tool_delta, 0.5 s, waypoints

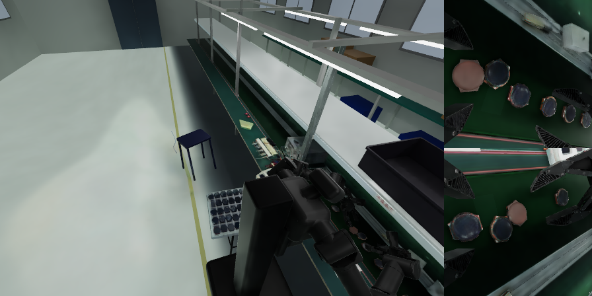R 938 1273 609, 3 74 67, 100 -2 -3, 70. L 900 1285 764, 38 76 -53, -81 -1 -58, 74. Camera 1350, 0 63 78, 100 0 0

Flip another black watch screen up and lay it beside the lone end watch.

R486478460462506542501 L500500500500500500501
